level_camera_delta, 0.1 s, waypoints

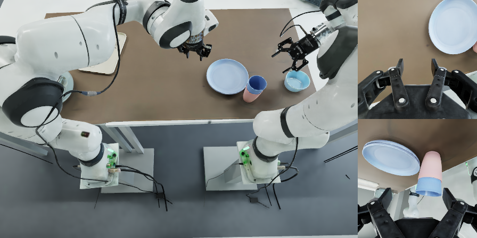R 452 761 605, -71 65 -25, 45 15 -88, 88. L 64 687 590, 12 97 21, 96 -6 -28, 55. Camera 930, 0 92 40, 100 0 0

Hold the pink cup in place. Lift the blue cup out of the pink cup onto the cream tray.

R500509478494512509500 L553509490498496500491
